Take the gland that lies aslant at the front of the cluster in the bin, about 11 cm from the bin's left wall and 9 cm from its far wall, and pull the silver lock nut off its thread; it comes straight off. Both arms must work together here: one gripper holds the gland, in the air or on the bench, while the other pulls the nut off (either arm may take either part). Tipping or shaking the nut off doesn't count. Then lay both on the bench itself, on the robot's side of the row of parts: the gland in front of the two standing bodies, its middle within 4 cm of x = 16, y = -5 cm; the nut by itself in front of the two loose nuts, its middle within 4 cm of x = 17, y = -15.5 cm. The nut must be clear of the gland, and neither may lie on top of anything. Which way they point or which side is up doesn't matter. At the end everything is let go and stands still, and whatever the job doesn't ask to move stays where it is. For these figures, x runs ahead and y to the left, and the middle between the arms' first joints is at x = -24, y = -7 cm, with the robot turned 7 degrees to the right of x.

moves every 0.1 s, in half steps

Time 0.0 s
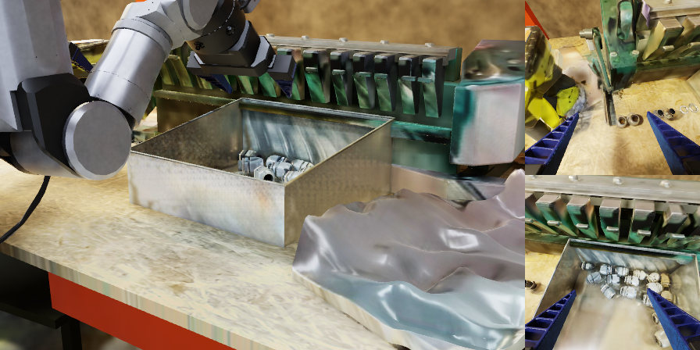C517 R499540501535559573590499457104e448536410 L410540566556557560573501431103e340537485

R501510503497492501494
R503518503494484500494
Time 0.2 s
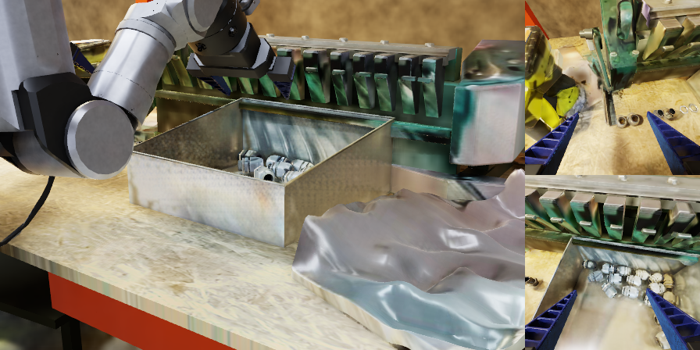C517 R498541502533559574592499460101e449536409 L410540566556557560573501431103e340537485

R509532503487474500486e572480466
R510542508485466501488e587472466
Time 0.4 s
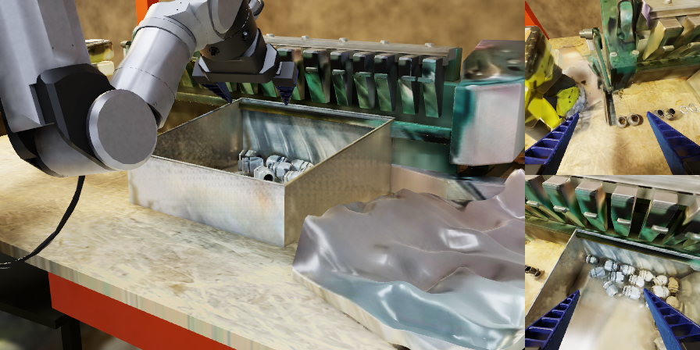C517 R499545502523563574596497473091e457533406 L410540566556557560573501431103e340537485

R515548505483464500483
R512548509485462501488
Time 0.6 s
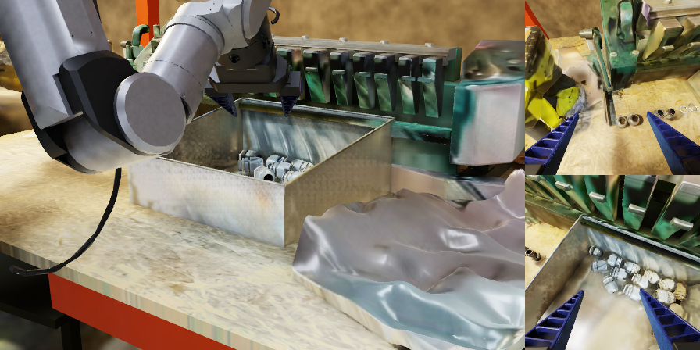C517 R499549503514567573599496484082e463531404 L410540566556557560573501431103e340537485

R514546507485464501483
R512546507483464500488
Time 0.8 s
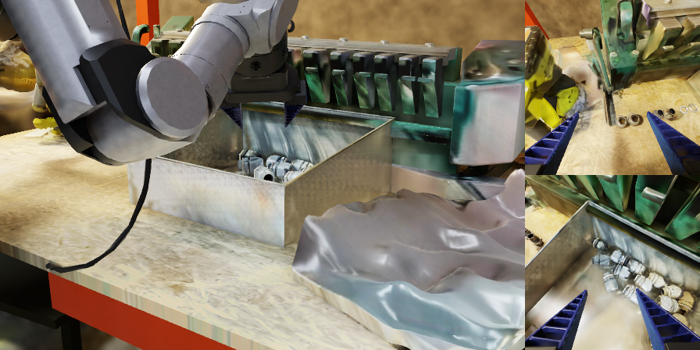C517 R500554504504571571600496498071e469528405 L410540566556557560573501431103e340537485

R512546509483462500483
R510548508482462502488
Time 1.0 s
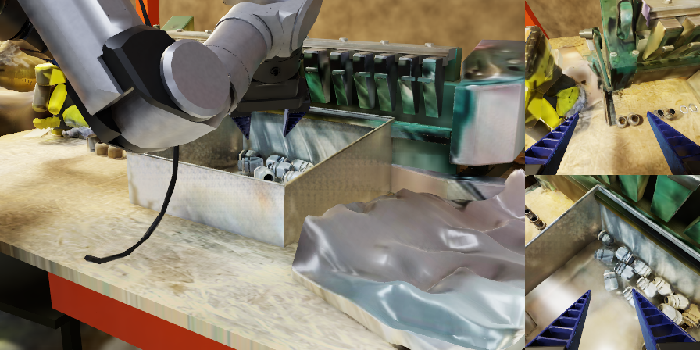C517 R501559505494575566599496514060e474525408 L410540566556557560573501431103e340537485

R511546506482466502484
R509544505485468501489
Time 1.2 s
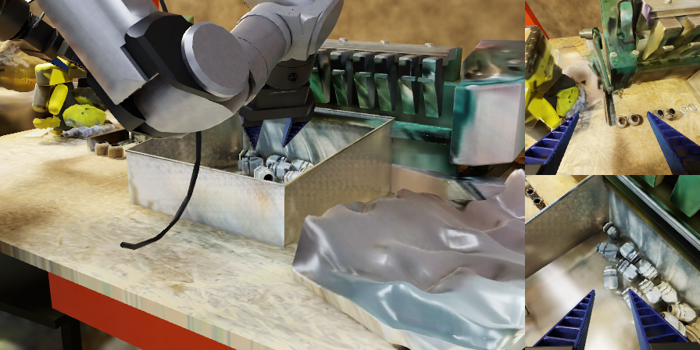C517 R502565506483579558595498530048e480521413 L410540566556557560573501431103e340537485

R507530505489476502491
R504518501493486502500
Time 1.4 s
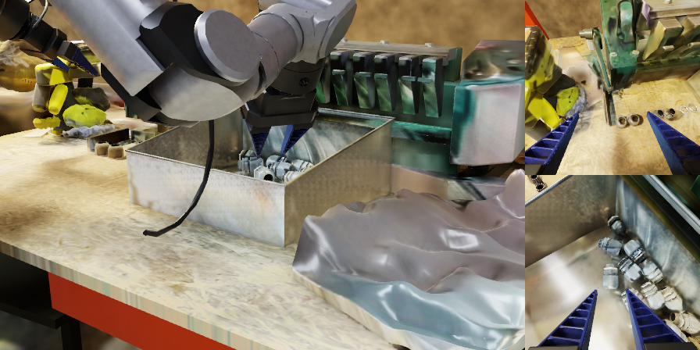C517 R502567506479581555593499536043e482519416 L410540566556557560573501431103e340537485

R501508503497494501500
R500504500
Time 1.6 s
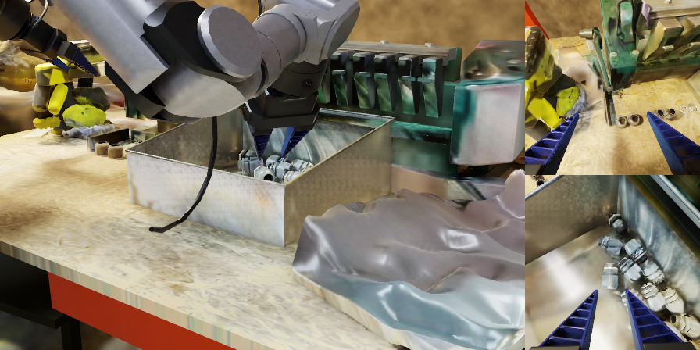C517 R503568506478582553592500539042e482518417 L410540566556557560573501431103e340537485

hold
hold
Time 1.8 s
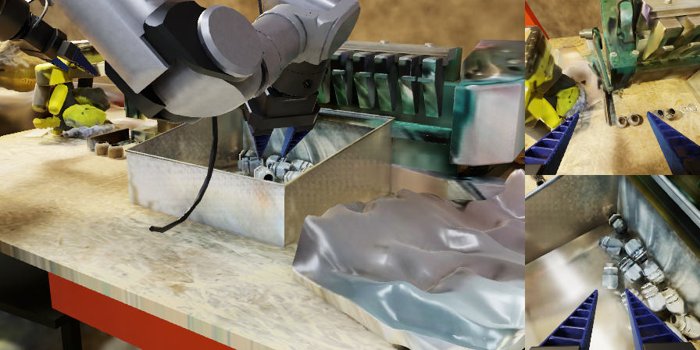C517 R503568506477582553592500539042e482518417 L410540566556557560573501431103e340537485

hold
R495518509500504500500
R488536515500508500500
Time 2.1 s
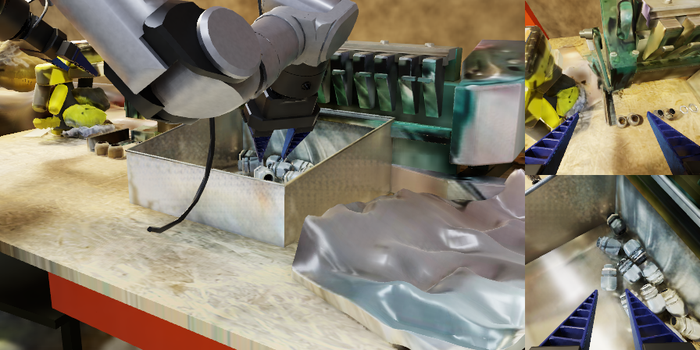C517 R502570507479582554593500537041e481519418 L410540566556557560573501431103e340537485

R483548517500506500500
R488552515
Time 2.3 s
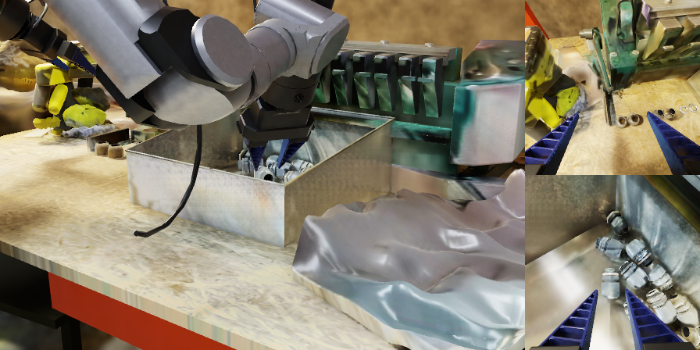C517 R501575509480582554594499535041e479520419 L410540566556557560573501431103e340537485

R492538510
R495524507
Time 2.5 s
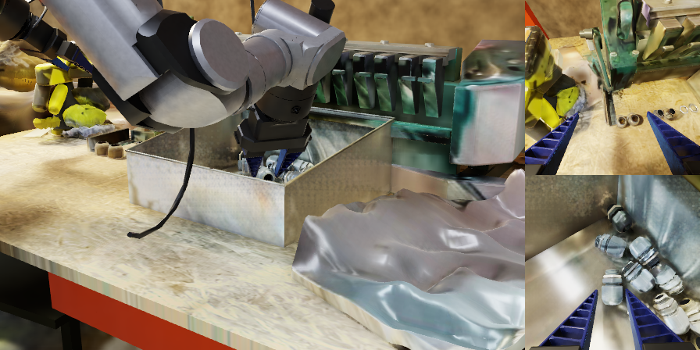C517 R500579510480582554594500535041e478521419 L410540566556557560573501431103e340537485

R500510506500502500460e507494498
R499502504500502500460e508494496
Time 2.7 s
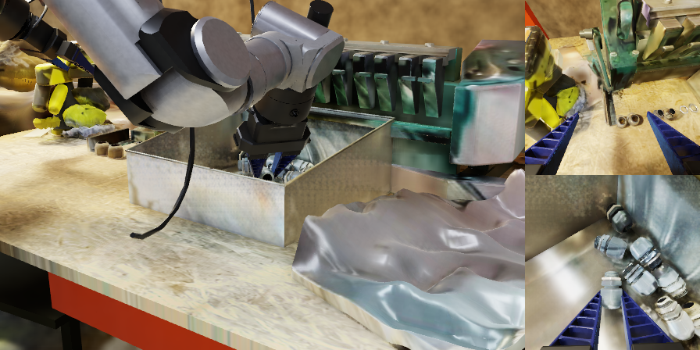C517 R500580511480582554594500535027e479521419 L410540566556557560573501431103e340537485

R503500499498500499474
R500500500500500500474
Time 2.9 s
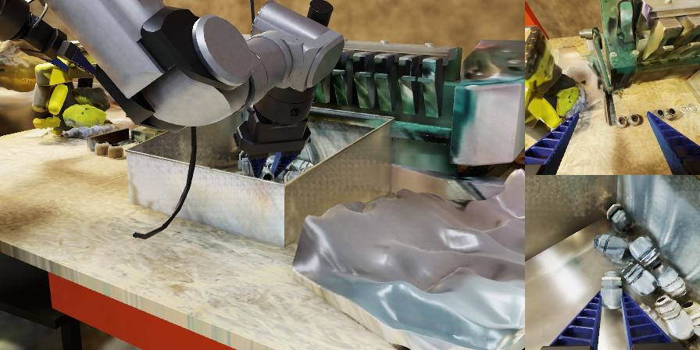C517 R500580511480582554594500535027e479520419 L410540566556557560573501431103e340537485

R500500500500500500474
R500480500504500501490
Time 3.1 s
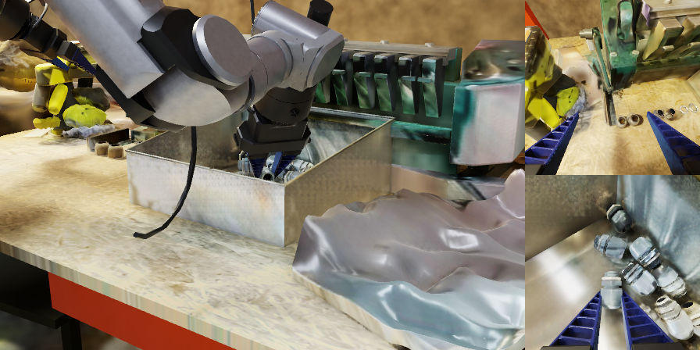C517 R500579511479582554594500535027e479520419 L410540566556557560573501431103e340537485

R500460500508500503490
R494426504514500503490
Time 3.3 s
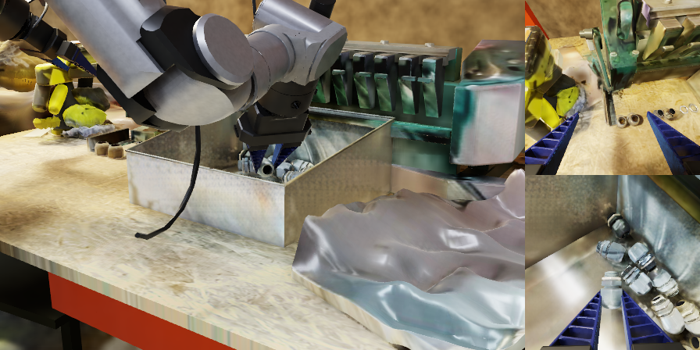C517 R499573511478579557594501535027e480520418 L410540566556557560573501431103e340537485

R485402505517500506490
R479390511518500504490
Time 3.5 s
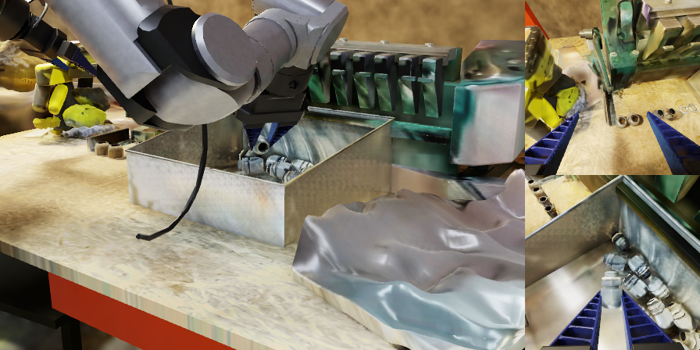C517 R498565511477576561594501535027e480520416 L410540566556557560573501431103e340537485

R474392514516500504490
R474416512514500503490
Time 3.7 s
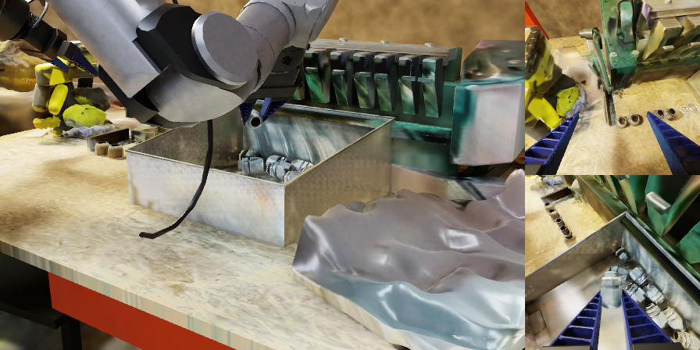C517 R494553513475571565594501535027e481519415 L410540566556557560573501431103e340537485

R486440510510500502490
R492470504
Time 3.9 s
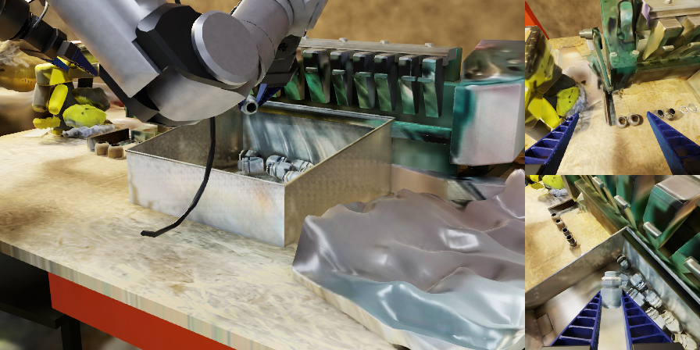C517 R493548514475570567594501535027e481519415 L410540566556557560573501431103e340537485

R499490502
hold
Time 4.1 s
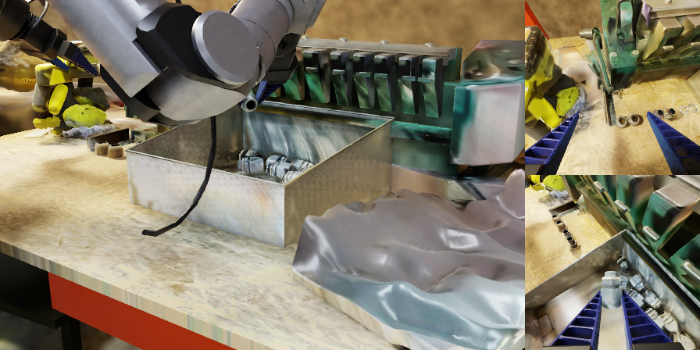C517 R493547514475569568594500535027e481519415 L410540566556557560573501431103e340537485

hold
R482496504503500499490 L503504491491500495495
R466496507505498498490 L509510480481500489495
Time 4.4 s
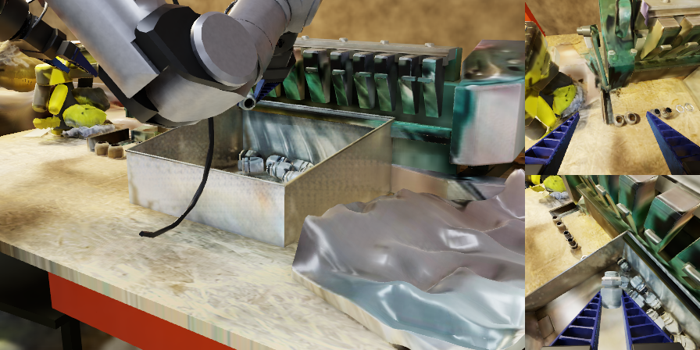C517 R492547514475569568594500534027e481519415 L410540565557558558573498431102e340537485

R431496513508494495490 L513516469466500481487e481494523
R408494518511492493490 L519518458456502475489e471492526
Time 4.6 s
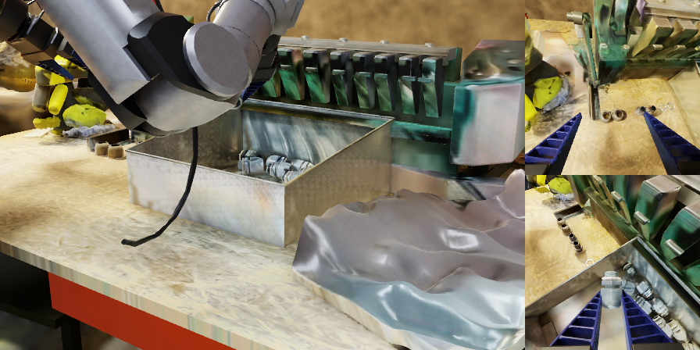C517 R486546515476568569593497536027e479521414 L413542561562560550572483432095e339536487

R393496521515490495490 L515522459455502477484
R395500519515492495490 L518522457455500477489
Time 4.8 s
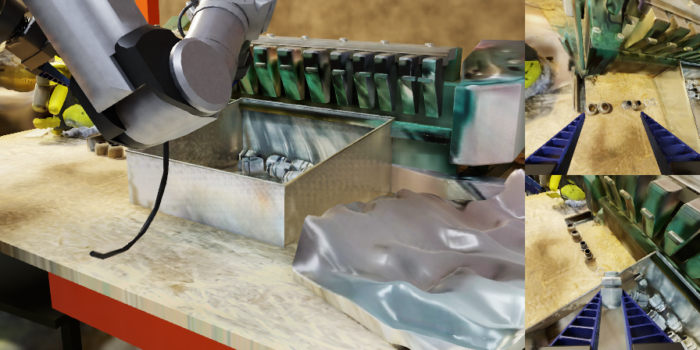C517 R473546518475564573592492539027e473526413 L415545555569563536568462437082e338536488

R393510519513492494490 L518522457454500475484e480496503
R395516519513492492490 L518522456454502475489e466494505
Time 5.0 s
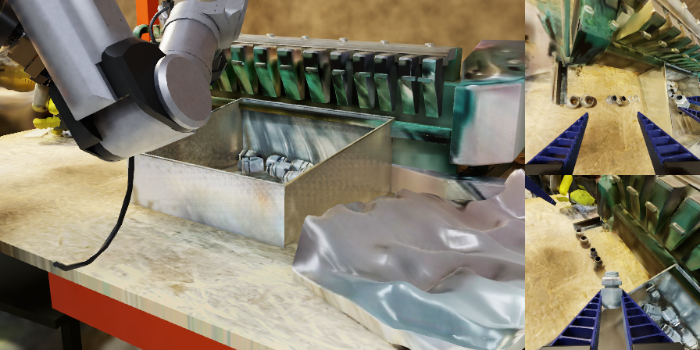C517 R462547521475561575590487541027e467529412 L418546550576560525562444445072e336536488

R396526518513492494490 L511528457454502479484
R398532516512490496490 L518524457453500477488
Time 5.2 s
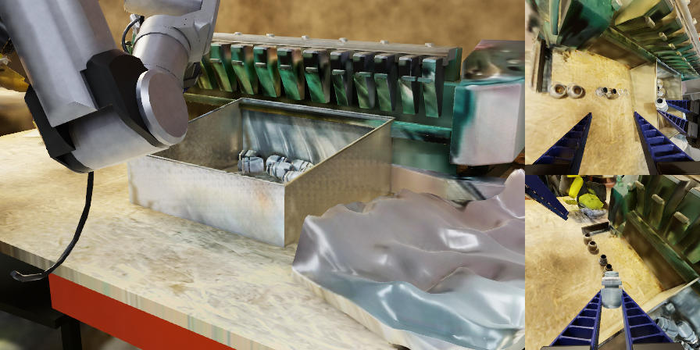C517 R455549522475559577589484542027e462532411 L419548546580558516558434452064e335536488

R401540515512492496490 L518524456452500474483e481500487
R405542515512494496490 L516526455451500476489e472496490
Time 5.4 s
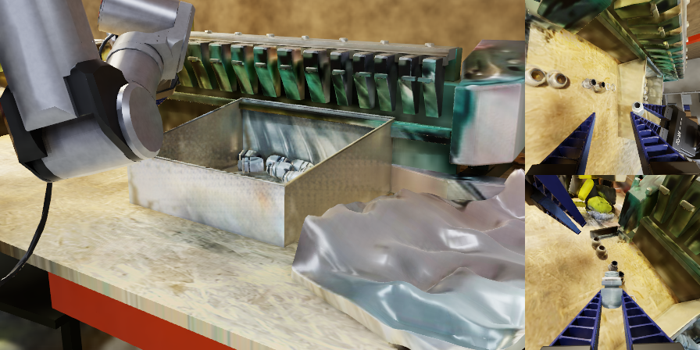C517 R445553524474556579588479544027e455534409 L422549541586551506550421465053e334536486

R417538511510492497490e480506480 L513532458459500483488
R433534508507494498490e500500487 L519528460468500484493
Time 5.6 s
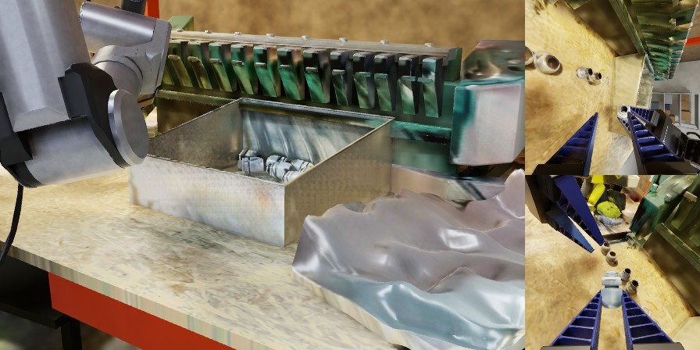C517 R436557526472553580586477545027e452535407 L423552537589546499544413477045e333536485

R458526504503496497490 L515522471484500492500e479496493
R470514502 L508518484e464492504
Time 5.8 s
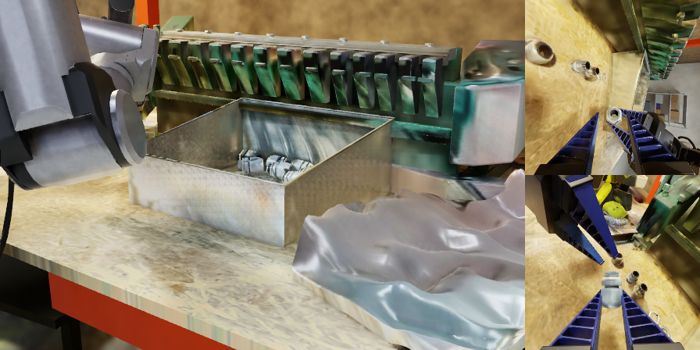C517 R431560526472552581585475546027e452535406 L425554534591541496540410484042e332536483

R489506502 L502510490
R495502502e511498500 L502502494
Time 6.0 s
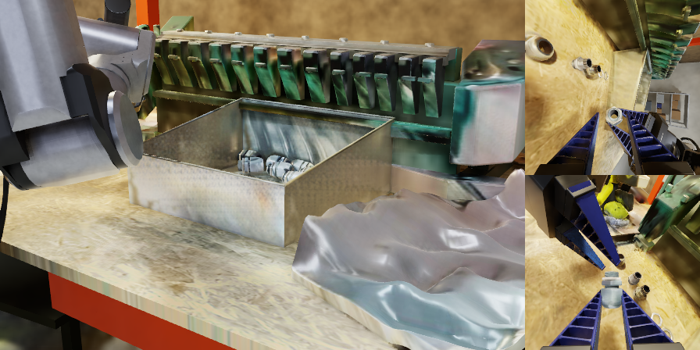C517 R430560526472552581585475546027e451535406 L426556533591542496541410484042e329535484

Re513496498
hold
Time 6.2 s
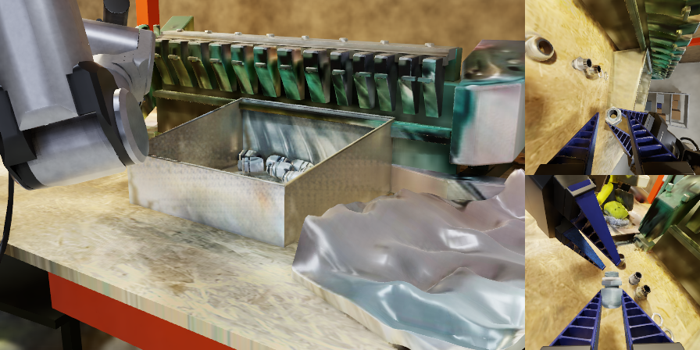C517 R430560527471552581585475546027e452535406 L426556533591542496541410484042e329535484

hold
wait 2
L508504495
